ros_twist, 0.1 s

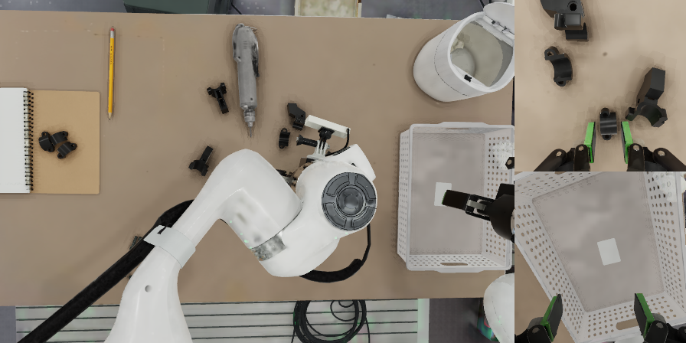R 461 -429 127, 0 0 -100, -30 -95 0, 83. L 502 -136 23, 0 0 -100, -22 -97 0, 30. Camera 557 -4 803, -5 -6 -100, 0 -100 6

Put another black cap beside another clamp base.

right_twist: {linear: {x: 0.000, y: 0.000, z: 0.000}, angular: {x: 0.00, y: 0.00, z: 0.00}}
right_gripper: {position: 0.083}
left_twist: {linear: {x: 0.003, y: -0.003, z: 0.057}, angular: {x: 0.00, y: 0.00, z: 0.00}}
left_gripper: {position: 0.030}
